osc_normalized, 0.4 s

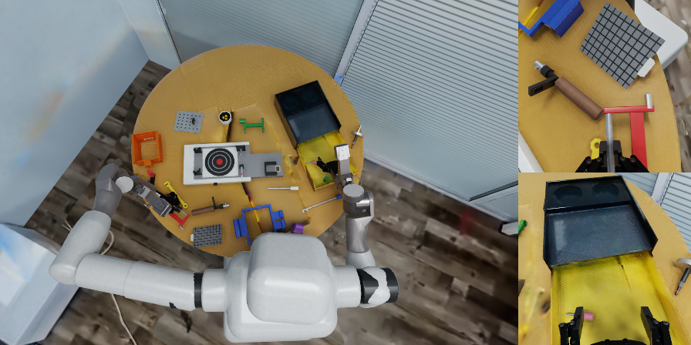R 461 -236 97, 79 11 -61, 15 -99 1, 70. L 282 360 50, -26 -53 -81, -78 61 -15, 7. Camera 38 52 1227, 31 -1 -95, -2 -100 0

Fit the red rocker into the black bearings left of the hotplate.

[0.000, 0.000, 0.000, 0.000, 0.000, 0.000, -1.00, 0.101, -0.003, 0.049, -0.274, -0.056, 0.349, 1.00]
